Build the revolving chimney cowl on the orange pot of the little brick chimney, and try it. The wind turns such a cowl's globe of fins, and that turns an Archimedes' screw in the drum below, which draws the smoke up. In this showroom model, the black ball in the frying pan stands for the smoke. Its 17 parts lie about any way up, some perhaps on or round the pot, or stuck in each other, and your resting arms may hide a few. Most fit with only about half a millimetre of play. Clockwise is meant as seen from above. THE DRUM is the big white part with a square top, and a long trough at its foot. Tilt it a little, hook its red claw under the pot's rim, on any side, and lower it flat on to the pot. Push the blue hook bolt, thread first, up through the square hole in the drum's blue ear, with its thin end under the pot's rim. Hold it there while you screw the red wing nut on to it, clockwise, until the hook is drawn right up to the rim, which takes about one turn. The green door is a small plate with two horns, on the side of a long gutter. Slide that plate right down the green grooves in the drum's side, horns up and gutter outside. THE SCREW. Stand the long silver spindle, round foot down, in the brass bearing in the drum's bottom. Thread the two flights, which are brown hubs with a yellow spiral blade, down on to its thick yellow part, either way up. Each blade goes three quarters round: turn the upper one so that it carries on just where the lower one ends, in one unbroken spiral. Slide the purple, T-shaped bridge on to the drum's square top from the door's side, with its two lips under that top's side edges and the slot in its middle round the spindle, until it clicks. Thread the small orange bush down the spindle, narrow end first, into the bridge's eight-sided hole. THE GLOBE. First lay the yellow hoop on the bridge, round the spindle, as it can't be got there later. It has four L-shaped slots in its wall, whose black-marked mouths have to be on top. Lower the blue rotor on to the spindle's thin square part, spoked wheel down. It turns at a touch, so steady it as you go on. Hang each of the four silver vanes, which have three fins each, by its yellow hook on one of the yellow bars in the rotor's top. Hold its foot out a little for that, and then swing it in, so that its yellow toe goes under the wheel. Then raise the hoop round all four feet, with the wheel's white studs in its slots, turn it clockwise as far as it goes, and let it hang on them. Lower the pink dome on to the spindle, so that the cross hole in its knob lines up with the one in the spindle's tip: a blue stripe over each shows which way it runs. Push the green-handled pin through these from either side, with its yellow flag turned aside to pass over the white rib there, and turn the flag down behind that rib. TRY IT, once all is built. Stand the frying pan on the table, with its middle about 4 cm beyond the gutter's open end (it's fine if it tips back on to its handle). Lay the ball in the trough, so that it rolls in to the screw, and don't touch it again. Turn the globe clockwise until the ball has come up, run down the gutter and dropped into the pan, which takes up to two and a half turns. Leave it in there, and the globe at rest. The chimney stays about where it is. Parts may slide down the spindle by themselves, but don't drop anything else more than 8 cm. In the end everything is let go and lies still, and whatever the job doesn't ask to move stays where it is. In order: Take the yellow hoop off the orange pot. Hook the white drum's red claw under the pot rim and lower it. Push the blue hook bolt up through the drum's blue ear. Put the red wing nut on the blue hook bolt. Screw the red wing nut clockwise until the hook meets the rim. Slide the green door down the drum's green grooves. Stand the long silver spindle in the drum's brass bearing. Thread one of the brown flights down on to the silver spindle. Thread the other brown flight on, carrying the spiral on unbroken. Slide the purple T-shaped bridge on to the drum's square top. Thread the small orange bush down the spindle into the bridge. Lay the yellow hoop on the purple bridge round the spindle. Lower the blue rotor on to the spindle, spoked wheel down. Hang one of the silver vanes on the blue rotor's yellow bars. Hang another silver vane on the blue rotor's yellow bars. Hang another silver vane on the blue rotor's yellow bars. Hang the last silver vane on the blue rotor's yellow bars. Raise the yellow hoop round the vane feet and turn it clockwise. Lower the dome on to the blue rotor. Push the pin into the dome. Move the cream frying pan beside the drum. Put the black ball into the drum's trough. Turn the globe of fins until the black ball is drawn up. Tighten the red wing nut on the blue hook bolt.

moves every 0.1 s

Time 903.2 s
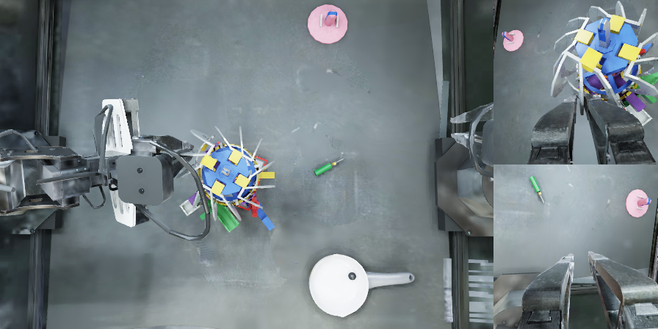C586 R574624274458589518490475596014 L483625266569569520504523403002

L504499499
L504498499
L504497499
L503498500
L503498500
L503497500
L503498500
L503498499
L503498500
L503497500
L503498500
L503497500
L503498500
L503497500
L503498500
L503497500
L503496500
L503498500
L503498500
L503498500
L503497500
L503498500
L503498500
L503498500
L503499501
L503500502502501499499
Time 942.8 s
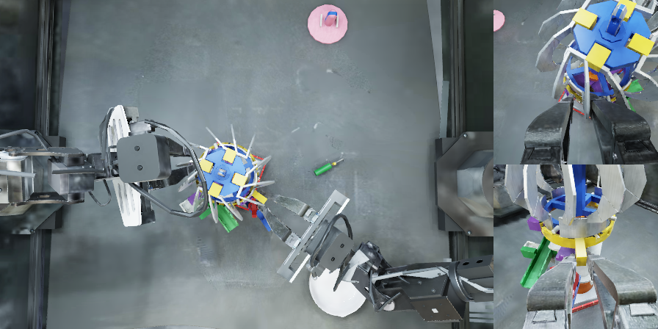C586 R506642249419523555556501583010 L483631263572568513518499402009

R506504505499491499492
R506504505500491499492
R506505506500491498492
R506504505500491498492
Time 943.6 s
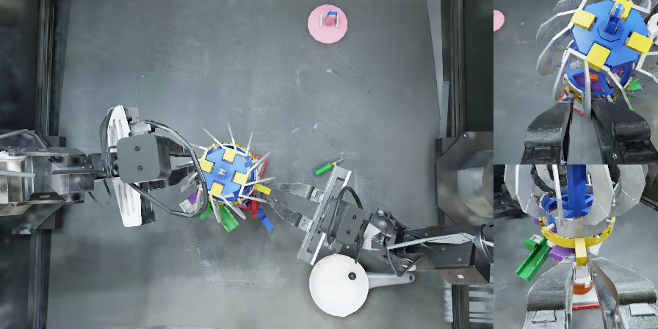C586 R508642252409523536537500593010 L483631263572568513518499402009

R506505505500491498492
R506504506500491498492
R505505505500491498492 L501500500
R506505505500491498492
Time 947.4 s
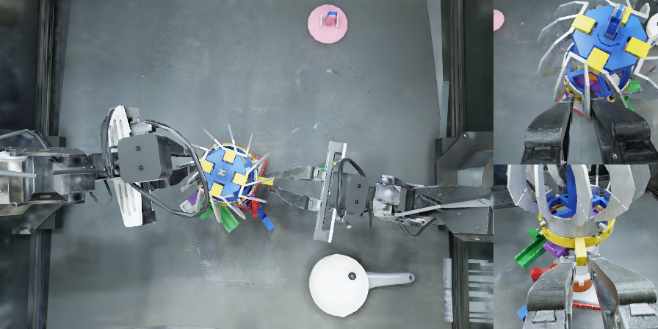C586 R509643255404525514515500599010 L483631263572568513518499402009

R508510505499496495492
R507513505499496496492
R506512503499498497492
R505514504499498497492
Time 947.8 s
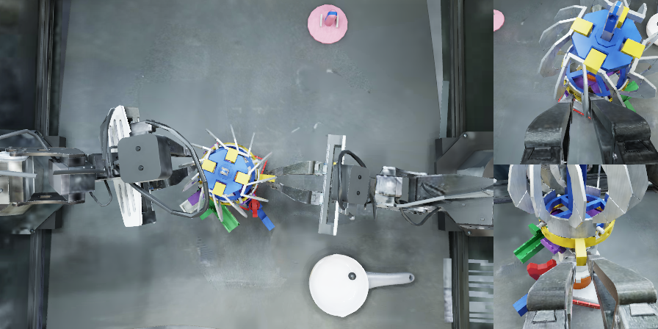C586 R509643256404526509509499600010 L483631263572568513518499402009

R505515504499497498492
R505515504499498498492
R506515503499500496492
R506514503499501496492
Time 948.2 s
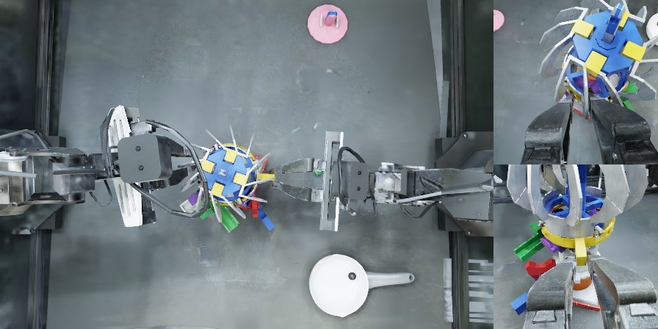C586 R509644256403525506506499600010 L483631263572568513518499402009

R506513503498502496492
R505513503498502496492
R505513503498502496492
R505512503498502497492
R505512502498502497492
R505512503498502496492
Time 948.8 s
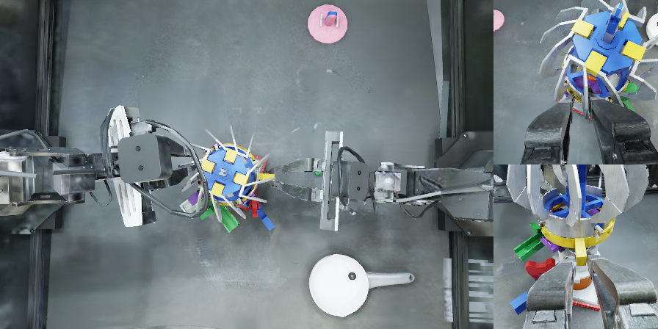C586 R509644256403525506505499600010 L483631263572568513518499402009

R506512503498502496492
R506512502498502496492
R505511502498502497492
R505510502498502497492
R505512503498502496492
R505511503498502497492
R505511503498502497492
R505511503498502497492
R505512503498502496492
R505512503498502496492
R505512503498502497492
R505512502498502497492
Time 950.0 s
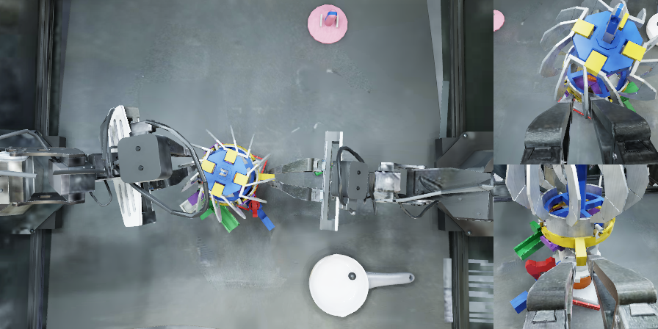C586 R509644256403525505505499600010 L483631263572568513518499402009

R505511502498502497492
R505511502498502497492
R506512503498502496492
R506511503498502496492
R506513504498500497492
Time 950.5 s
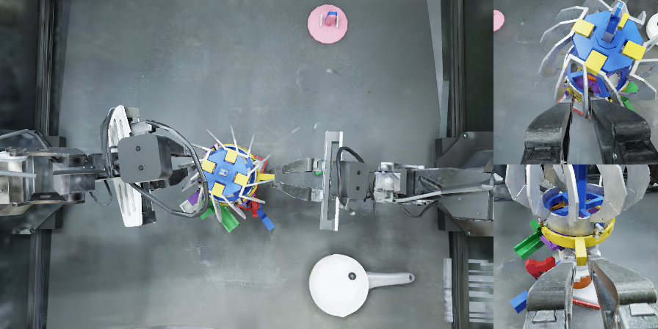C586 R509645256403525505505499600010 L483631263572568513518499402009

R506514506497499497492
R506514505498499497492
R506514503498500496492
R506514503498502496492
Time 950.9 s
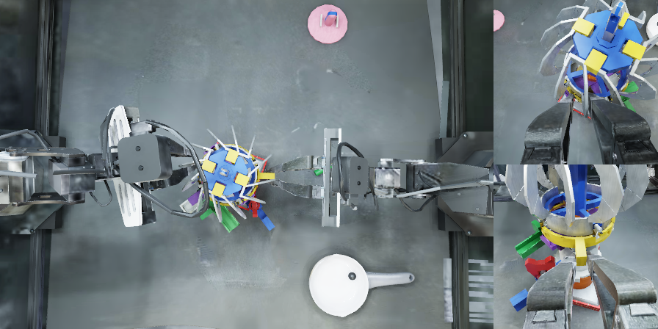C586 R509645257403524502502500600010 L483631263572568513518499402009

R506514503498502496492
R506514502498502496492
R506514503498502496492
R506513503498502496492
R506513503498502496492
R506512504498503496492
R506513503498502496492
R506513503498502496492
R506513504498502496492
R506513503498502496492
R506513503498502496492
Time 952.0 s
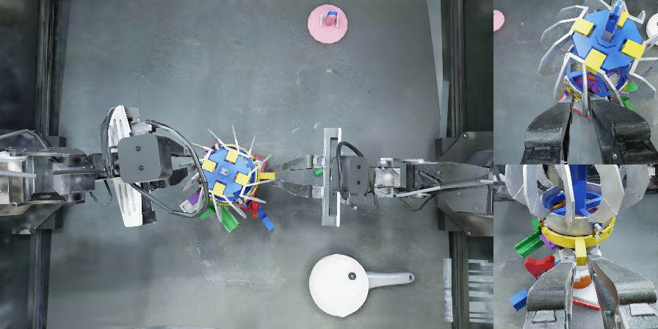C586 R510645257403525502502500600010 L483631263572568513518499402009

R506513503498502496492
R506513503498503496492
R506512502498502496492
R506513503498502496492
R506513503499502496492
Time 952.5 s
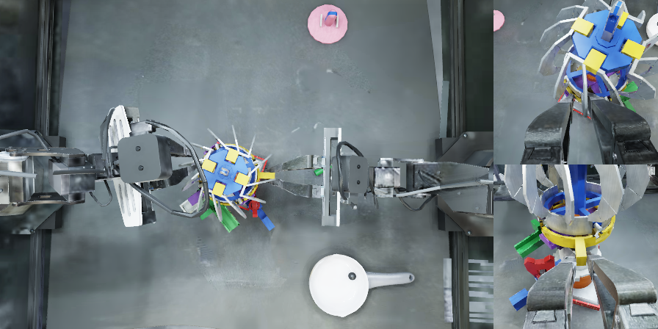C586 R510645257403525502502500600010 L483631263572568513518499402009

R506513503499502496492
R505512503498502496492
R506512503498502497492
R506513503498502496492
R506513503498503496492
R506513503498503496492
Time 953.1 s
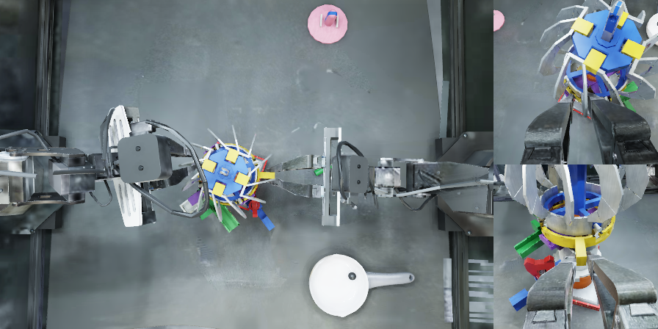C586 R510645257403525502502500600010 L483631263572568513518499402009

R506513503498503496492
R506513502499502496492
R506513501498502496492
R506513502498502496492
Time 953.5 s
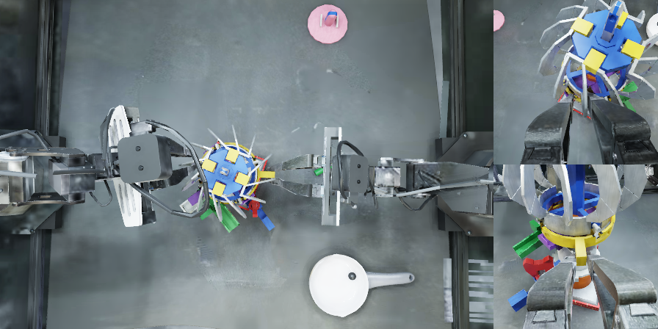C586 R510645257403525503503500600010 L483631263572568513518499402009

R506513502498501496492
R505511502499501496492
R504509502498502496492
R504506502498502497492
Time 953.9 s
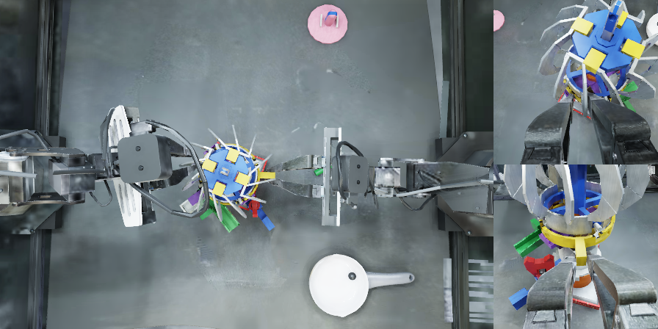C586 R510645257403525502502500600010 L483631263572568513518499402009

R504504502499502497492
R503504502499502497492
R503504502498502497492
R502502502
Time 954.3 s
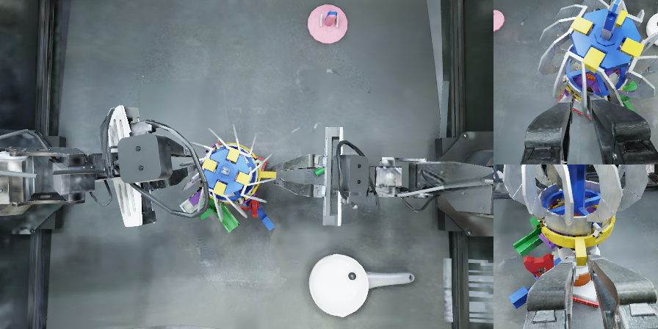C586 R510645257404527502502500600010 L483631263572568513518499402009

R502502502
R502502501
R501503501
R502504501
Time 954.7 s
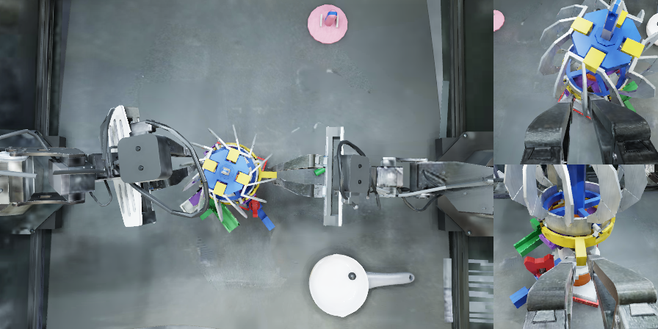C586 R510644257404527502502500600010 L483631263572568513518499402009

R502503501
R501503502
R501504501
R501505502
R501504501
R501505501
R501504502
R501503501
R501503502
R501505502
R501504501
R501505501
R501504502
R501503501
R501503501
R501505501
R501505501
R501505501
R501505501
R501505501
R501505502
R501505501
R501504500
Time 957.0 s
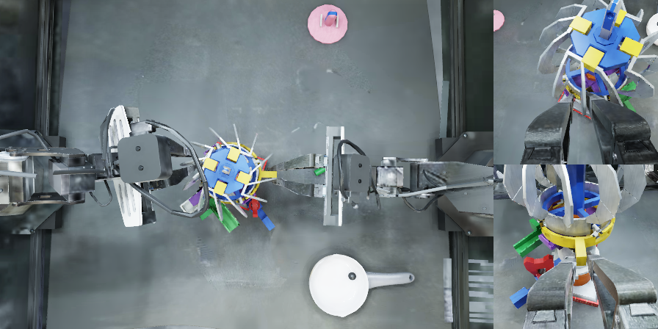C586 R510644257404527503503500600010 L483631263572568513518499402009

R501503500
R501503501
R501503500
R500503500500500499492
R498502499500499498492
R498502500
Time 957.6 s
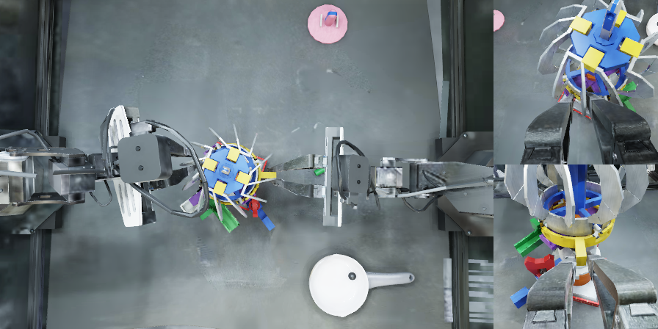C586 R510644257404528502502500600010 L483631263572568513518499402009

R499502501
R500502502
R501502502
R501503502
R500502502
R501502502
R501503502
R501503502
R501502502
R501503502
R501502501
R501502502
R501502502
R501502502
R501502502
R501503502
R501502502
R501503502
R501502501
R501502502
R501502502
R501503502
R500502502
R501503502
R501502503
R501502503
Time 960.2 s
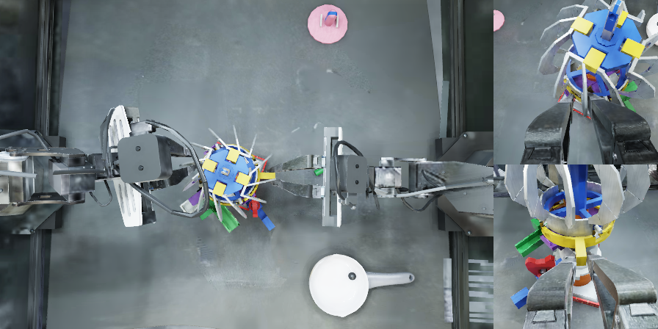C586 R510644257404528502502500600010 L483631263572568513518499402009

R501502503
R501501503500501500492
R501500503
R501498502
R501497502500501501492
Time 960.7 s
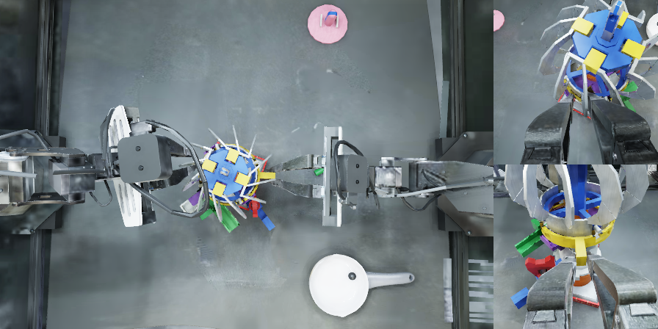C586 R510644257404528502502500600010 L483631263572568513518499402009

R501497502
R501498503
R501499502
R501500503
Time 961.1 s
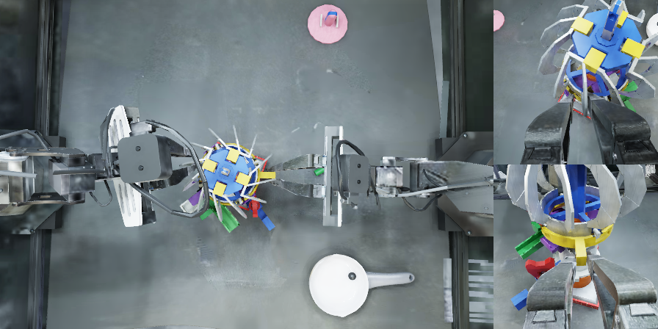C586 R510643257404527502502500600010 L483631263572568513518499402009

R501501502
R501500502
R501500502
R501501502
R501501502
R501501502
hold
hold
R501501503
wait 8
R501499500
R501498500499501501492
R500496500
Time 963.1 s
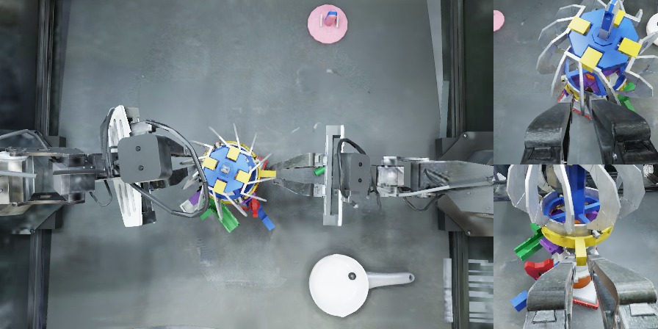C586 R510643258404527503503501600010 L483631263572568513518499402009

R500495500
R500495499500499502492
R500495499
R500497500
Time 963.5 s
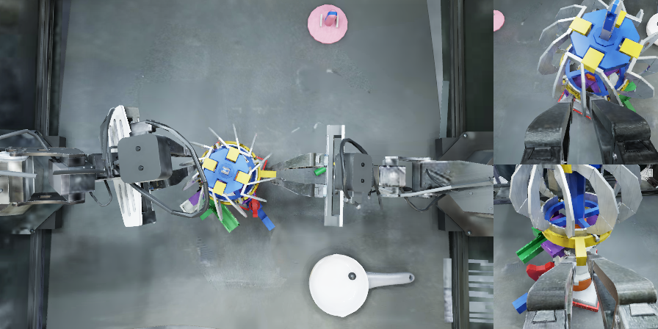C586 R510641257403525502502500600010 L483631263572568513518499402009

hold
hold
hold
hold
hold
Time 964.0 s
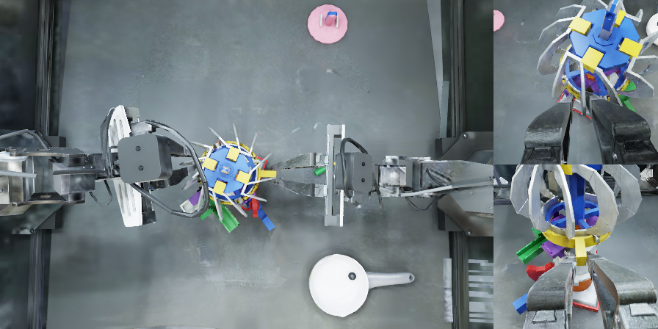C586 R510641257403525502502501600010 L483631263572568513518499402009

hold
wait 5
R501502497501502499492
R501503494501504499492
R500503493501505499492
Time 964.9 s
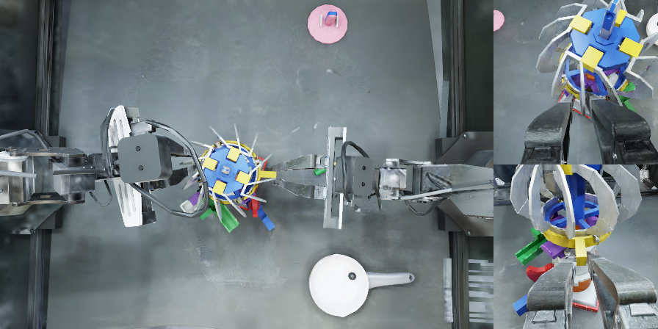C586 R510641257403525506506500600010 L483631263572568513518499402009

R500502493500506500492
R500503493500506499492
R500502494500505499492
R499502495500505499492
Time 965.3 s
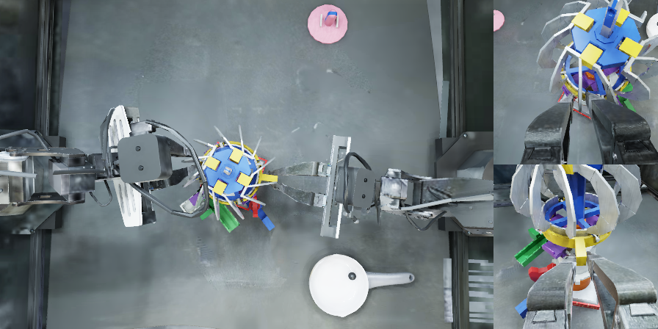C586 R510641256404525513513499599010 L483631263572568513518499402009

R498502494499505499492
R497502494499505499492
R497502494499505499492
R497501494499505500492
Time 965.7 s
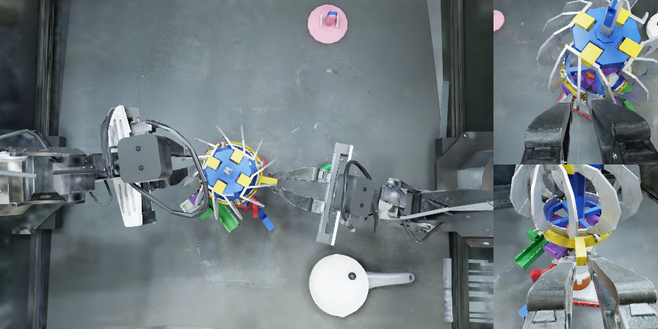C586 R510641255405525519520499598010 L483631263572568513518499402009

R498502495500505500492
R497502494500505499492
R498502494500505499492
R497502494499505499492
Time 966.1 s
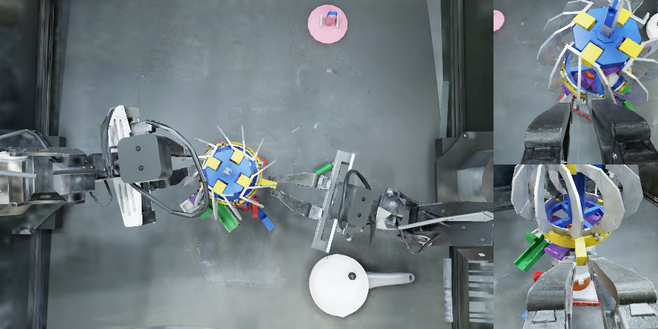C586 R510641254406525525526499597010 L483631263572568513518499402009

R497501494499505499492
R497501494500505499492
R497502495500505499492
R497501495500505500492
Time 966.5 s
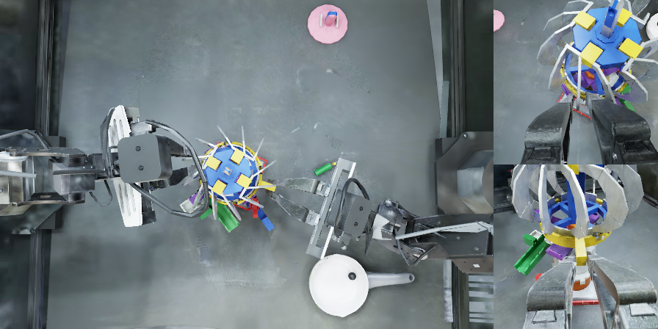C586 R510641253409525532533499594010 L483631263572568513518499402009

R497501494500505500492
R497500494499505500492
R497501494499505500492
R497501494500505499492
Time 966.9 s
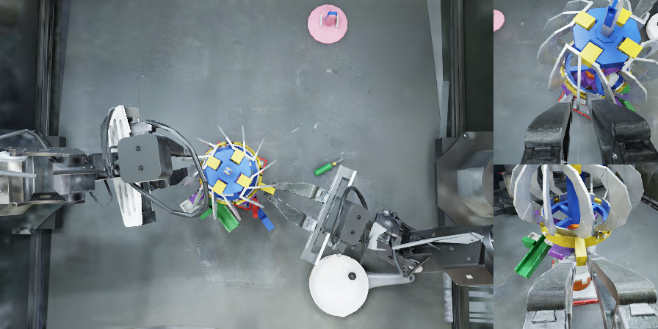C586 R509641252411525539540500592010 L483631263572568513518499402009

R497500494500505500492
R497500495499505500492
R496501494500505499492
R496500494500505499492
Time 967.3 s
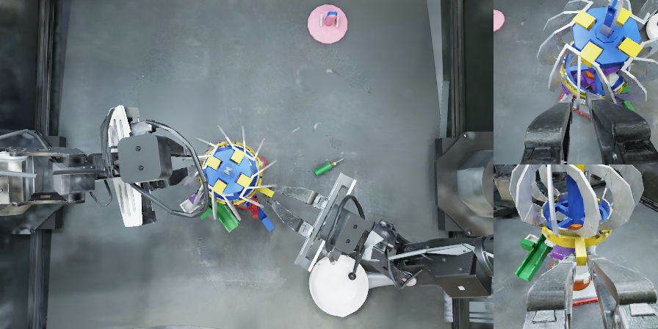C586 R509641251414525545546500589010 L483631263572568513518499402009

R496501494500505500492
R496501495500505500492
R497500494500505500492
R496499494500505500492
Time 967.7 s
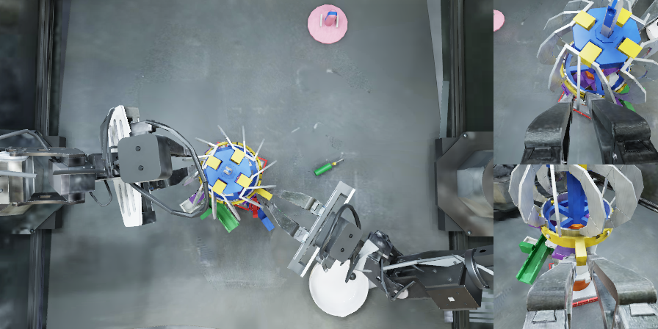C586 R508641250417525550552500586010 L483631263572568513518499402009

R496500495499505500492
R497499496499503500492
R498500497
R498501498
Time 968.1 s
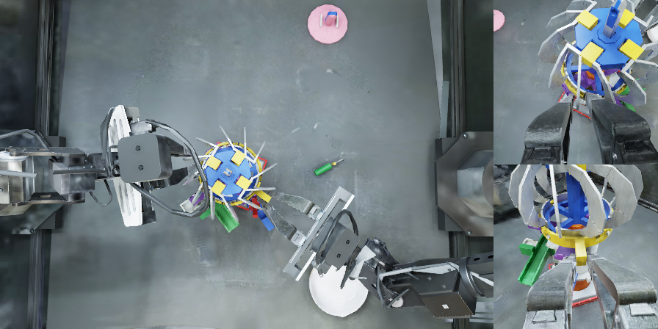C586 R508641249419525554555500583010 L483631263572568513518499402009

R498500498
R498500498
R498500498
R498501497
R498500497
R498500497
R498501498
R498499498
hold
R498500498
R498500498
hold
R498500498
R498499498
R499500498
R498500498
R498500498
R498500498
R498499498
R499500498
R499500498
hold
R499500498500499500514 L500501500500500500506
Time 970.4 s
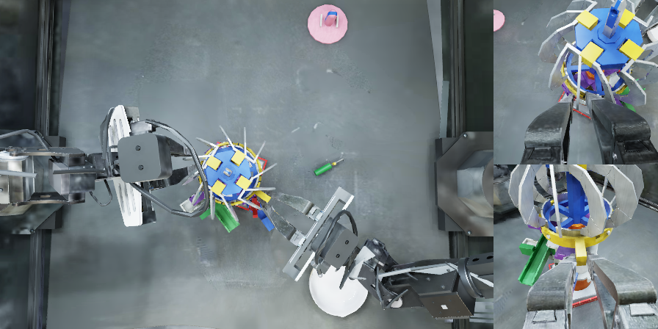C586 R508641249420525554556500583010 L483631263572568513518499402009

R499500498500499500514 L500501500500500500506
R499499499500499500511
R499500498
R499500498
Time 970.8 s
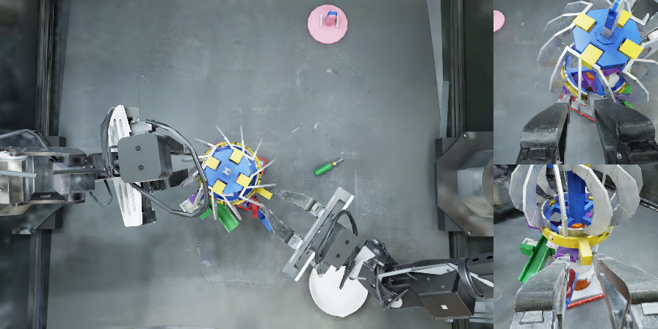C586 R508641249420525554556500583021 L483631263573568513518499402014

R499500498
R499499498
R506497493 L494493499
R514494488 L489487497
R517490479499496500500 L486479497
R518489475498493501500 L485476499500499499500
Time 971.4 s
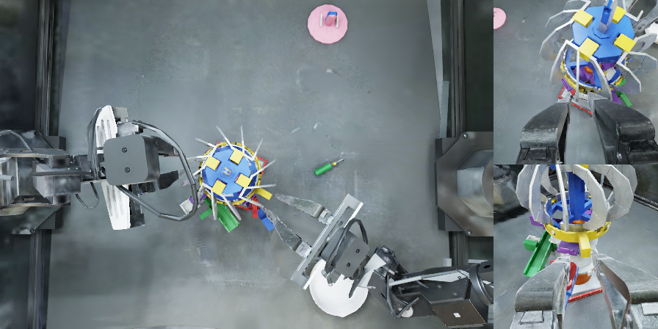C586 R511640247420525554556501583021 L480629262572569513518499402014

R511488470496488501500 L488473507500496499522
R505485466495485502500 L491472514500493499522
R498480459493479502500 L498472523500489500513
R494478453492474503500 L503472531500486500500
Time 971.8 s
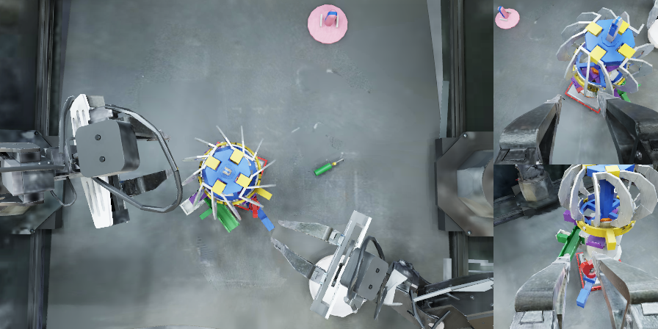C586 R512634234411527536539510591021 L477620266570569518525499403035

R495473448492469503500 L513475540501484500500
R499471446493467502500 L520480544500483500500
R507469445496465501500 L529486546500484500500
R513470447498465500500 L535491546500486500500
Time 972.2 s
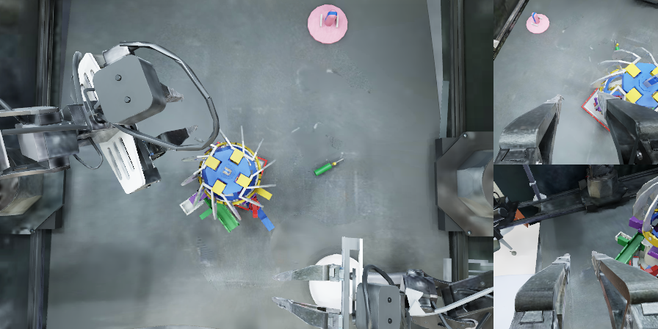C586 R511625217403526502506518598021 L483614277566569529541499409035

R523472451501465499500 L543499544501488500500
R530472453503465499500 L546504544501489500500
R539478461507466498500 L549510543501491499500
R545484468510467497500 L549515544501492499500
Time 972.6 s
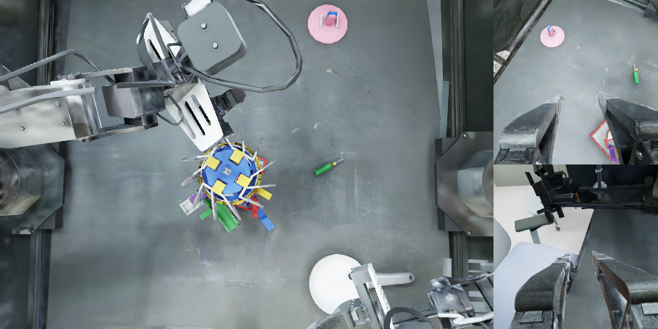C586 R522614200413529459462515591021 L501618292561570538552501415035

R552492479514469495500 L547520544501493498500
R555498488518471494500 L544523544500493498500
R556506503522475493500 L541525544500493498500
R558512513525477492500 L538528545500493498500
